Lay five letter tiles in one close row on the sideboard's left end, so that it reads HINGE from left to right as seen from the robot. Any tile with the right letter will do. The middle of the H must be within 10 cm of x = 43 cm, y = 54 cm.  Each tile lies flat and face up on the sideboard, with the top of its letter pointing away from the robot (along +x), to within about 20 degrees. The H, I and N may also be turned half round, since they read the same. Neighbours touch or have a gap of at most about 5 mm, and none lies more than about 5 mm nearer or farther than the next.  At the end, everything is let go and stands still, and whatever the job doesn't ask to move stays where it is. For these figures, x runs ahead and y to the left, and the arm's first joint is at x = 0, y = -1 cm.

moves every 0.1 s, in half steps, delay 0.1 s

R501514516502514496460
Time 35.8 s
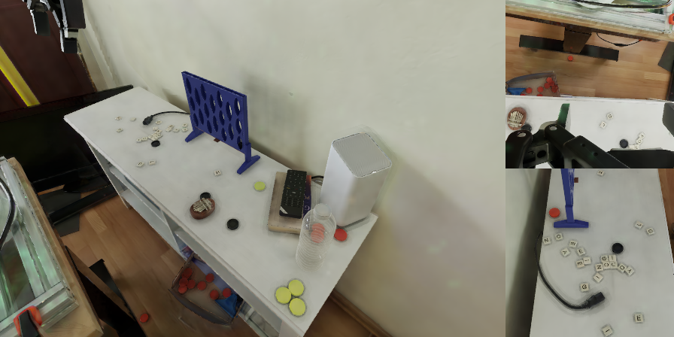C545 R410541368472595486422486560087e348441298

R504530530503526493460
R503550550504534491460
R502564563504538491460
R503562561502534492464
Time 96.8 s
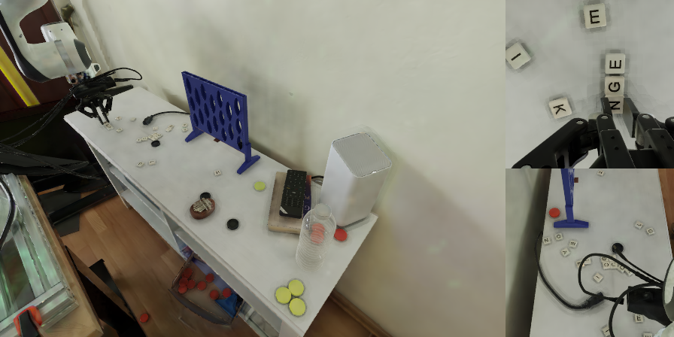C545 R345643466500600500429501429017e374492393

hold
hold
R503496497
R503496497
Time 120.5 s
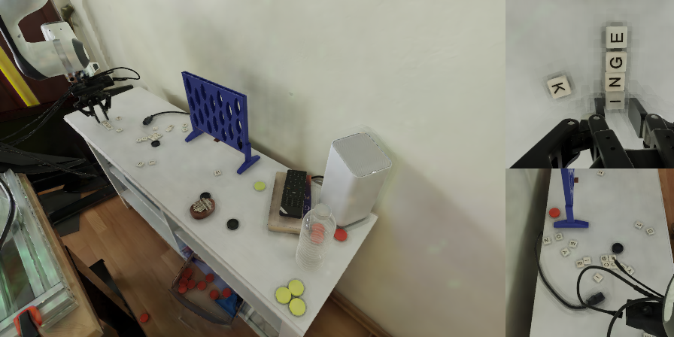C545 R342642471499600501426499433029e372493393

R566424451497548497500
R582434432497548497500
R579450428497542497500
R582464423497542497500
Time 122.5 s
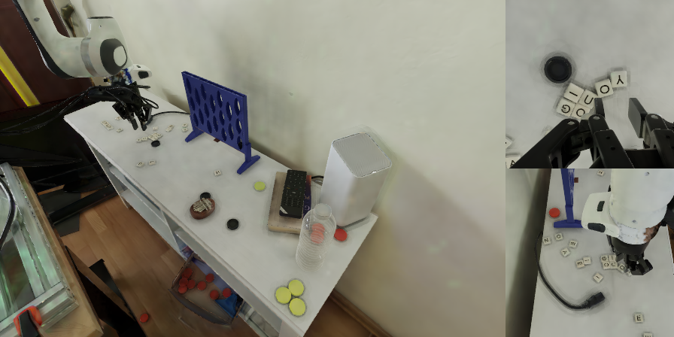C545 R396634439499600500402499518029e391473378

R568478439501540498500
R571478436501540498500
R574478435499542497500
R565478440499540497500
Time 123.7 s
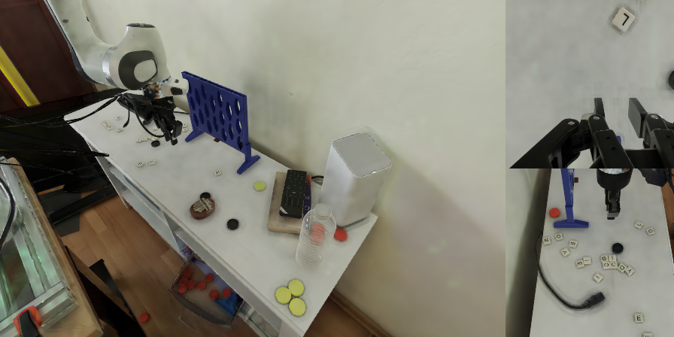C545 R429634419499600500425499566029e404471368

R562480442498540499500
R566480442498540499500
R569480441498542499500
R564480448498540499500
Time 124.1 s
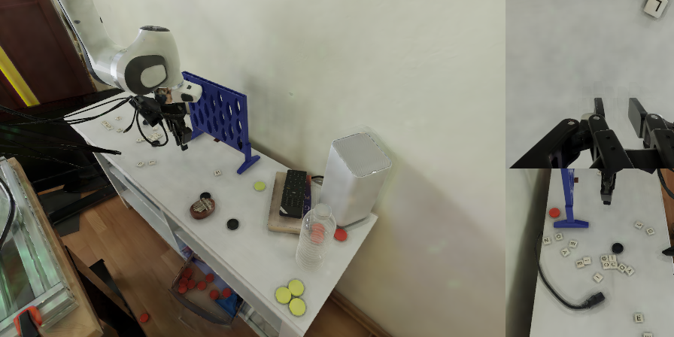C545 R440633411499600500438499578029e408471365

R569480446498540499500
R572482445498542499500
R565484449497540501500
R568488448497530501500
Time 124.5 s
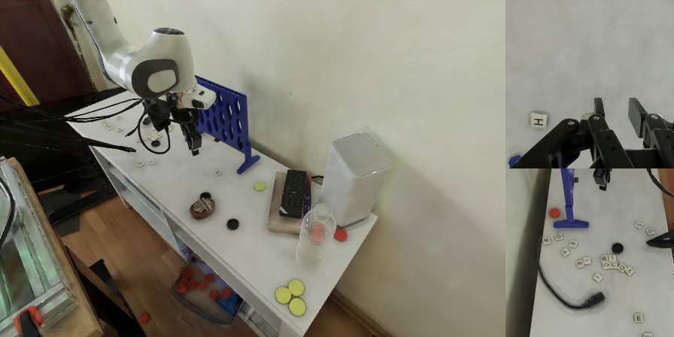C545 R451633404501600501453499588029e412471361

R565494449497520503500
R563498450497512503500
R553510456497508503500
R542518462496504505500
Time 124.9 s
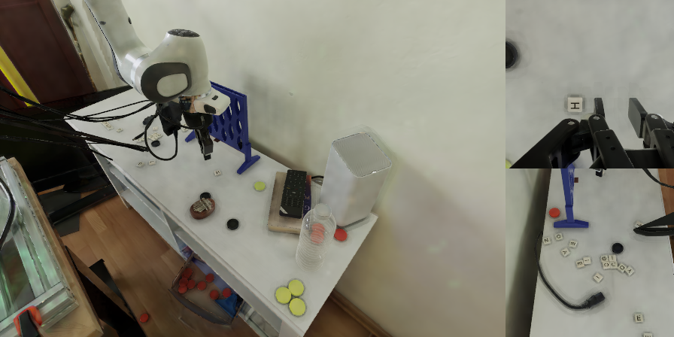C545 R462632398502600502460499592029e416472357

R529524469496502505500
R522522475496502505500
R515516483496502505500
R510516487
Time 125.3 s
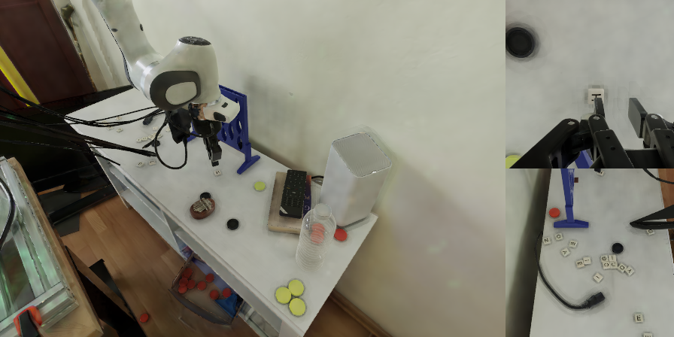C545 R466635395501600502460499592029e419474356

R505514489
R502516490
R501518489
R501518487
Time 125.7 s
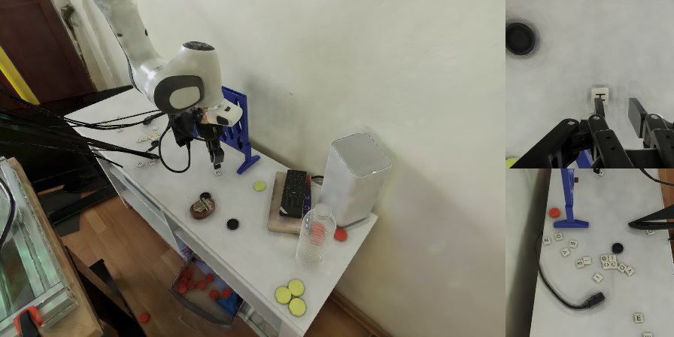C545 R467638395501600501461499592029e420477356

R501516487
R503510488
R502504490
R502498490
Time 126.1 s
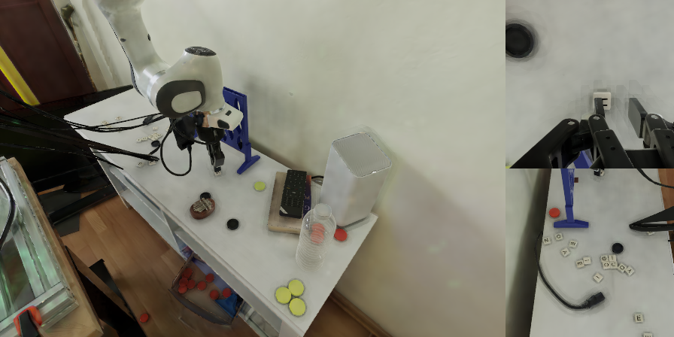C545 R467640394500600501461499592029e421478357

R502496490
R502496490
R501496489
R500496491
R499496493
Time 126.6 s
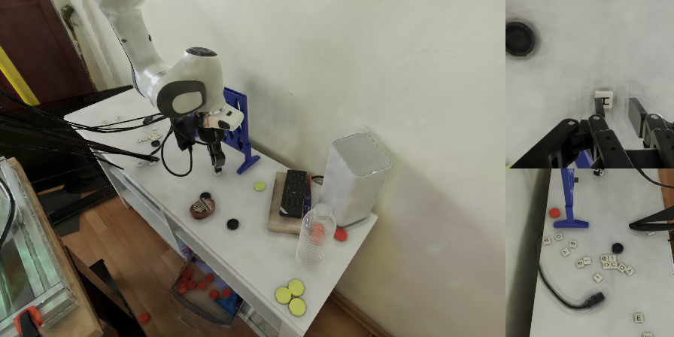C545 R467640394500600501461499592029e421479357

R496496494
R496496498
R498496499
R498496499
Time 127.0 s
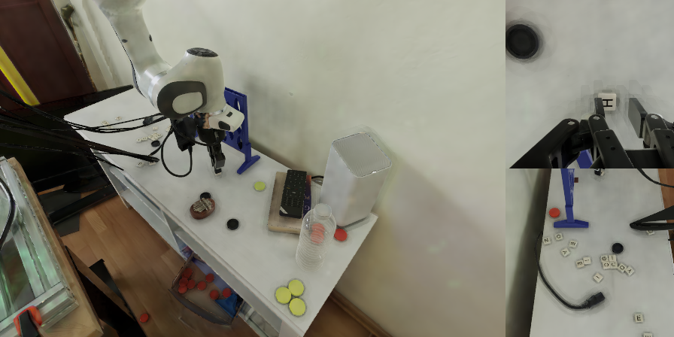C545 R467640393500600500461500592029e421478357

R499496502
R497496501
R499496502
R497496501
R497496501
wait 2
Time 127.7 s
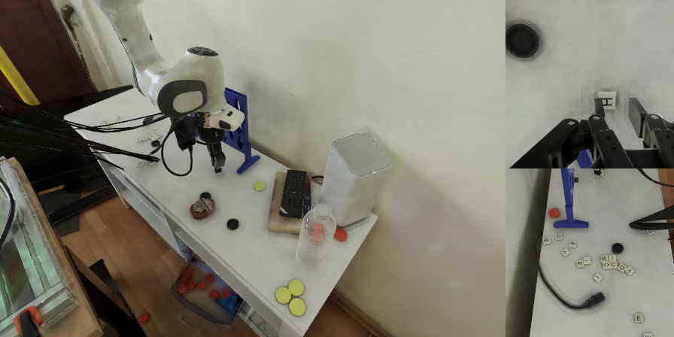C545 R467640393499600500461500592029e421478357

hold
hold
hold
hold
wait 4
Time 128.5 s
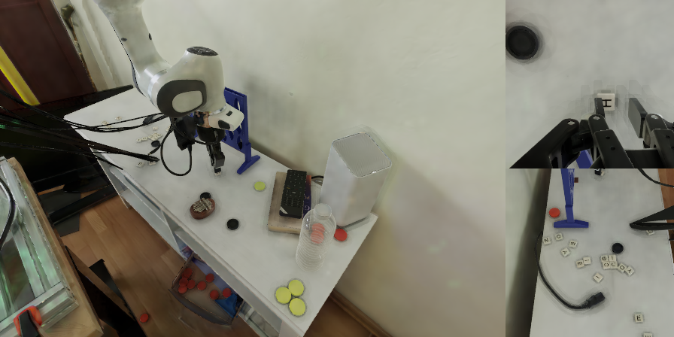C545 R467640393499600500461500592029e421478357

hold
R507504494
R511506490501498498500
R511506490
R508510493
R505514498
R504516500
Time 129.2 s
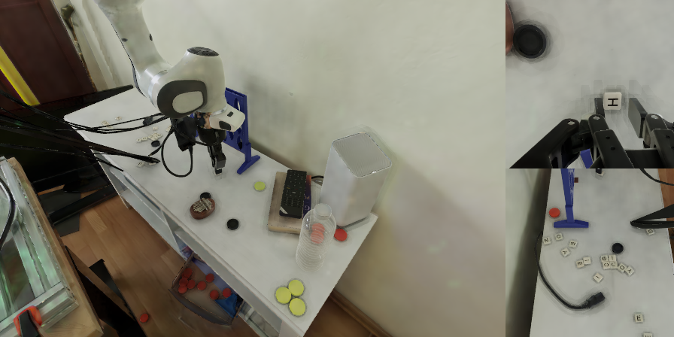C545 R468640392500600499461501592029e421478357

R506520501
R505522503
R505524503
R505526503
R507526503
R509524504
R511524505
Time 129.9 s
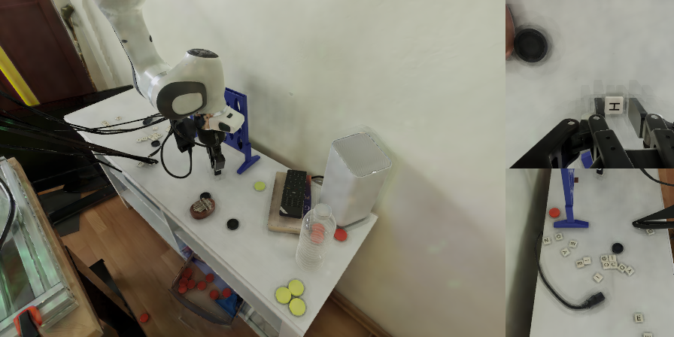C545 R467641391499600499461501592029e421478357

R511522505
R513522506
R512520508
R512520508
R512520508
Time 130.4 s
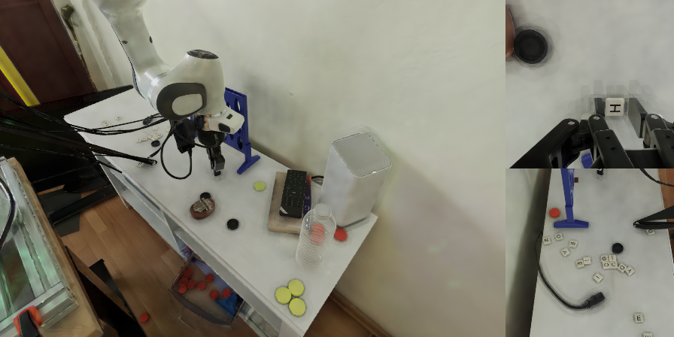C545 R467641391499600499460501592029e422479357

R511516505
R507510503
R505502504
R500498504
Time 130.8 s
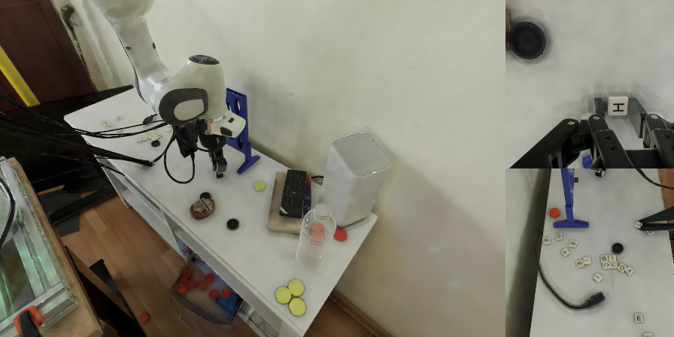C545 R469644391500600500460500592029e423481357

R497496505
R495496502
R496498500
R496498498
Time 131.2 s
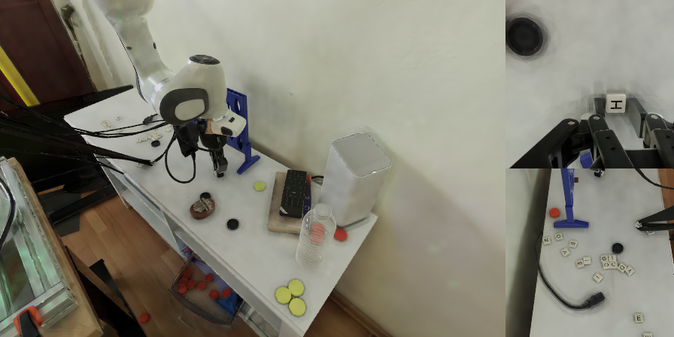C545 R469644392500600500460500592029e423481357

R497498497
R497498497
R497498497
R496498498
R496498498
R496498498
R497498497
R497498497
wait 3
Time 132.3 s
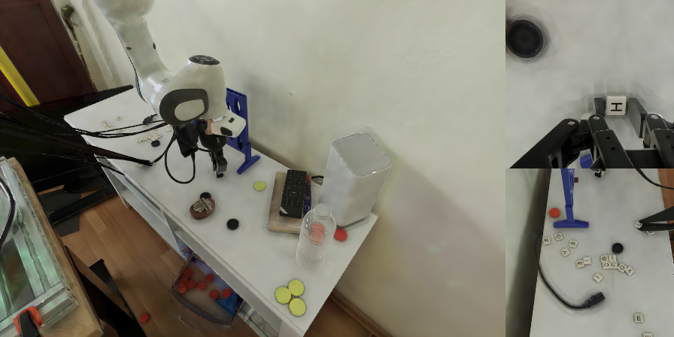C545 R468644392500600500460500592029e423481357

R500496500
R500496500500500500471
R500496500500500500471
R500496500499500502476
R500496500499500502483
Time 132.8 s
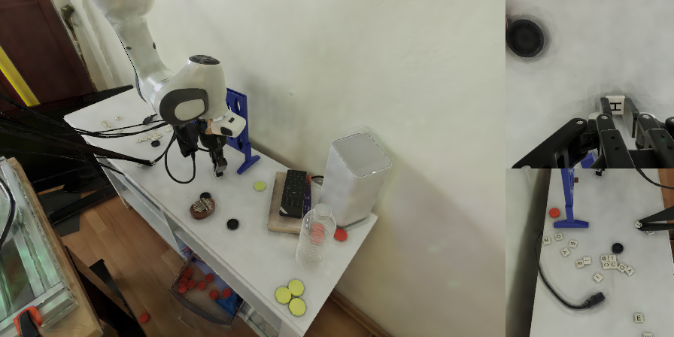C545 R468644392500600500460500592017e423481357

R498498499499500502483
R497498501499500502483
R498498499
R497476501
R497454503
R472432518
R444420531
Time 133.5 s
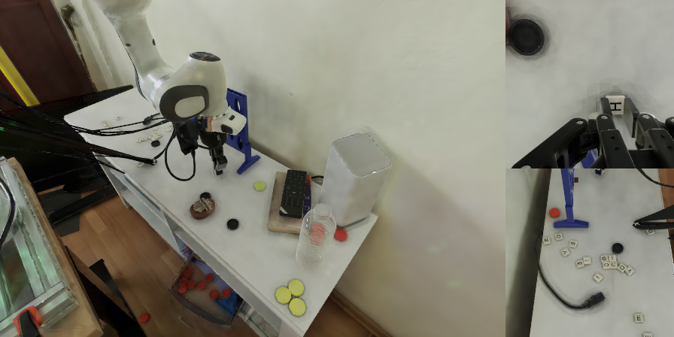C545 R468640393500600500460500592017e421478357

R419434542498496499490
R405454549498492499490
R401472549498490499490
R406488547498482499490
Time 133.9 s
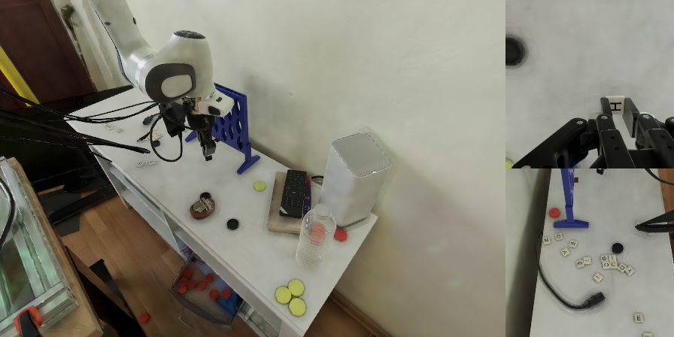C545 R456632400499600500456499590017e414471358

R413496546499476497490
R421498547500472496490
R425500549502470496490
R423498553504470495490
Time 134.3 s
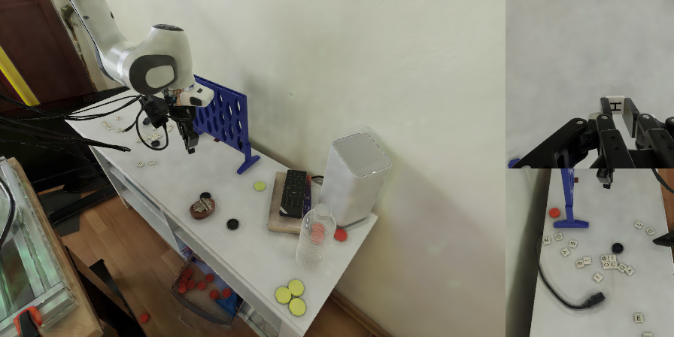C545 R443631407498600498443500582017e408469362

R425498554504468495490
R425498554504468495490
R424498555504466495490
R427498554504466495490
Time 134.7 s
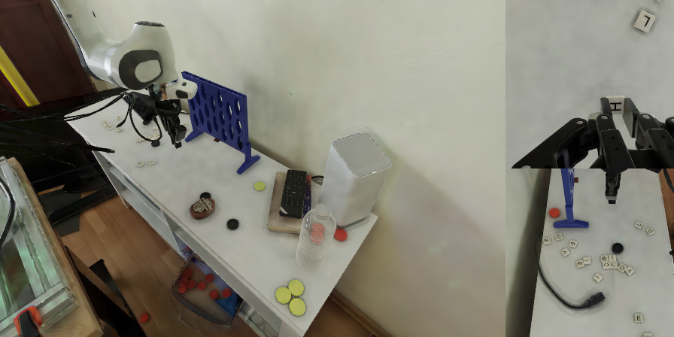C545 R430631414498600498431500572017e403468366

R426500556504464495490
R426500556503464497490
R426500556505464498490
R426500556505464498490
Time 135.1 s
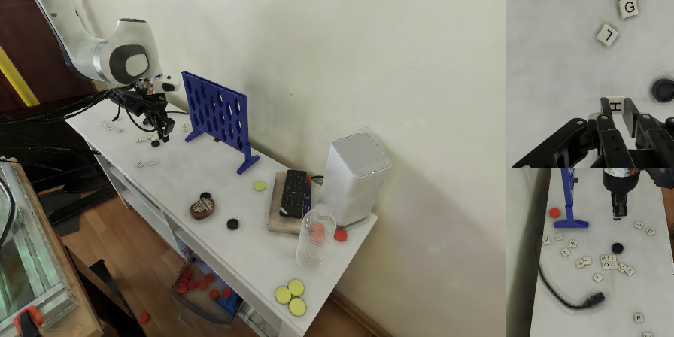C545 R418631422499600498419500559017e398468370

R427502559503464497490
R429502560503464497490
R427502563503462497490
R424504564503462499490
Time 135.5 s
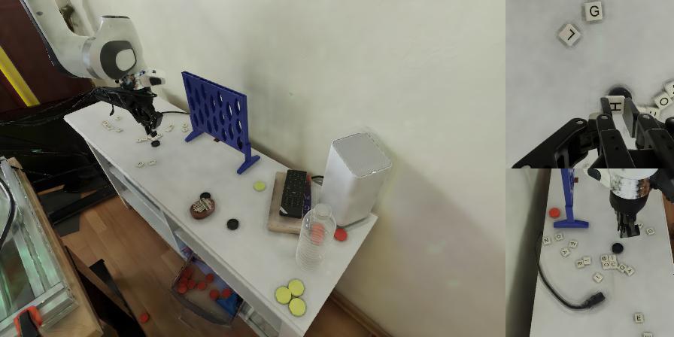C545 R406630429499600499410500544017e392468373

R428508562503464499490
R426510561501464498490
R425514562501462498490
R425516562498464499490
